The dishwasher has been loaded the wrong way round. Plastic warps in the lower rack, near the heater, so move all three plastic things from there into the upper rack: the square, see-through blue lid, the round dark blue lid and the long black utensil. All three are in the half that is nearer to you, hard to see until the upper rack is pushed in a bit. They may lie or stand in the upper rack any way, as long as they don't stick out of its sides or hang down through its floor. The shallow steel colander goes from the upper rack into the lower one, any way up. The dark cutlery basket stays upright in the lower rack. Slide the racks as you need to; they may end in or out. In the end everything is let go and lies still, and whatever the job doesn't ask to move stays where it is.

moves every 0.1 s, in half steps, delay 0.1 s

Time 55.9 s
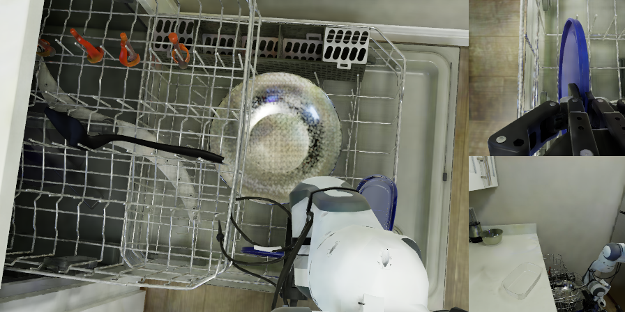C580 R489808239452587499507505600008e512641216

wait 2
R496486498
R498470499
R498440499
R499412497
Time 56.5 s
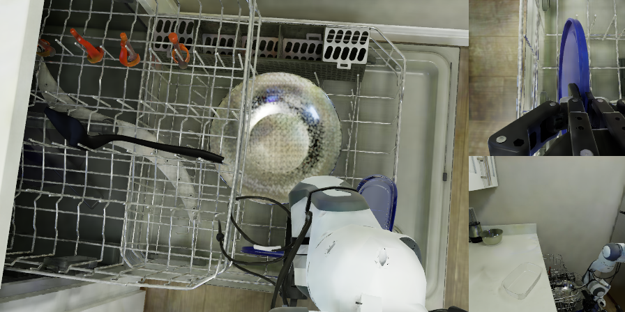C580 R489808239452588499507505600008e511640216

R504378491499502502492
R508354484
R512342470
R517340459501502503492
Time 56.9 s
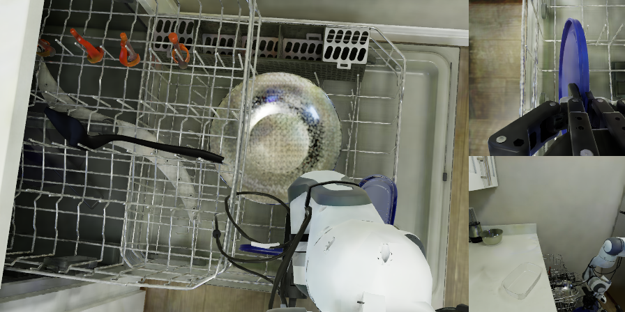C580 R489797240452588499508505600008e512630217

R518352453
R518364449503502504492
R512398457
R505428467
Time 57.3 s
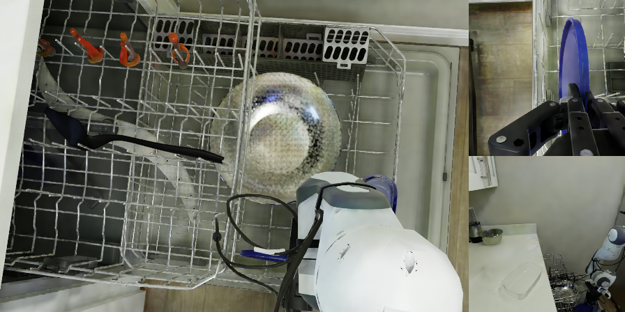C580 R492781236452588500510506599008e514614215

R501452476
R497468483504496502492
R497478488
R502486492
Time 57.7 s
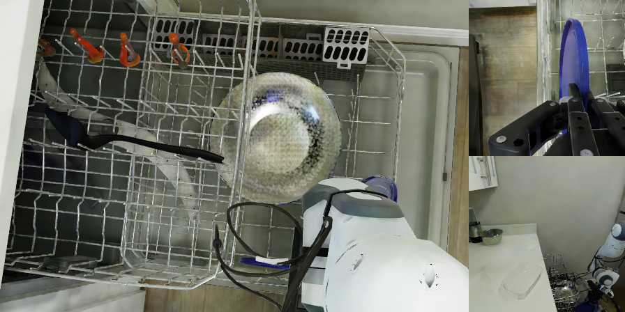C580 R492774233451587501510505599008e516607214

R504494497
R504500500
R503504504
R501504503
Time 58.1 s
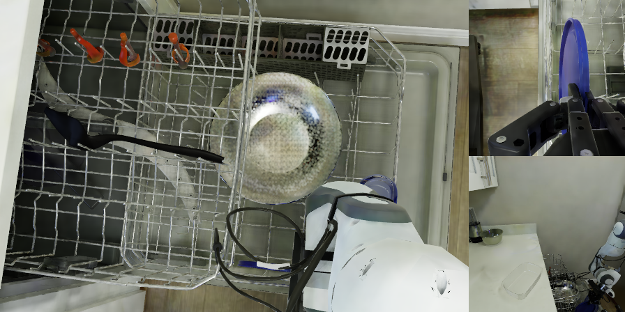C580 R492773232450587501509504600008e517605213

R501504503
R501504503
R501504503
R501504503
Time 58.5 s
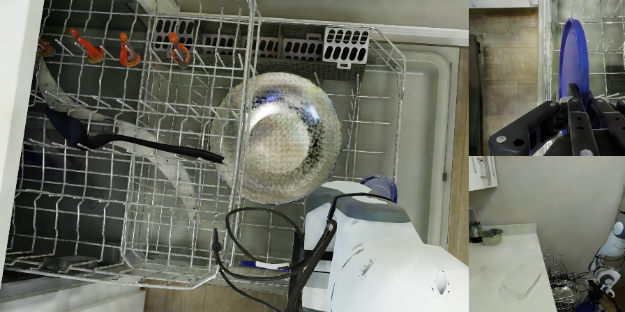C580 R492773233451587501509504600008e517605213

R499504502
R499504502
R499504502
R499504502
R499504502
R499504502
R500504500
R500504500
R498504499
R500504500
R501504498
R501504498
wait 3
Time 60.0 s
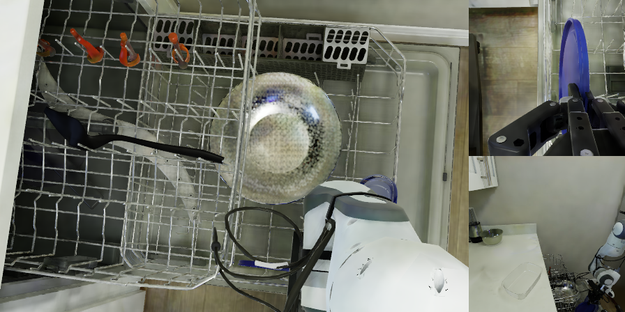C580 R492773233451587501509504600008e517606213

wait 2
R514470494
R527440486501500498492
R543398485504500495492
R552358485506500496492
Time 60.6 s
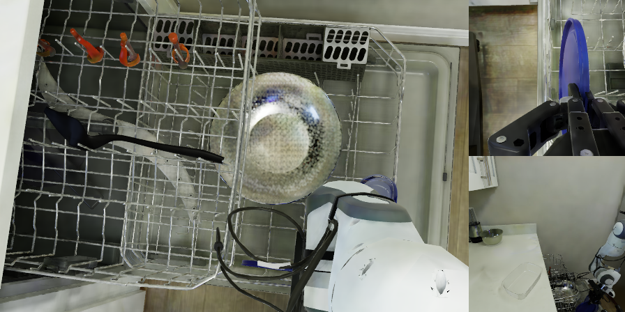C580 R494772233452588501509504599008e517603212

R547328489508500497492
R530356488506500501492
R520348485507498503493
R508344484505498507492
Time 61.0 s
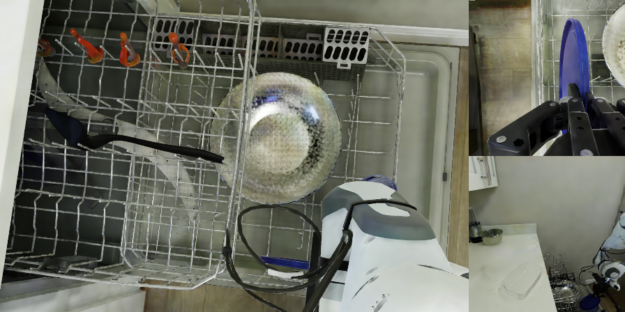C580 R502755234456590506511499599008e516588206

R505332485505498507492
R498318490507500508492
R494354486505500507493
R488352483507500508492
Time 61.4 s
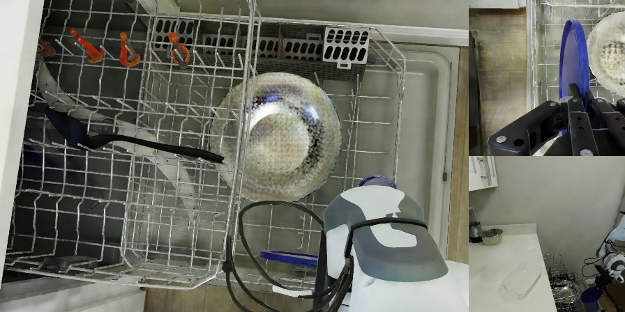C580 R504736237455589509511496599008e513572195

R477352482506498510492
R470340488506498510493
R453332495506498510492
R439330497507498508493
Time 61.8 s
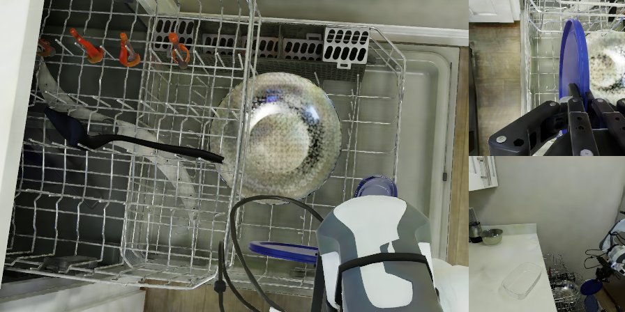C580 R501718239452587513513492599008e509560181

R412344498508496506493
R393360495508496506493
R387398490505496504493
R392428486503496504493
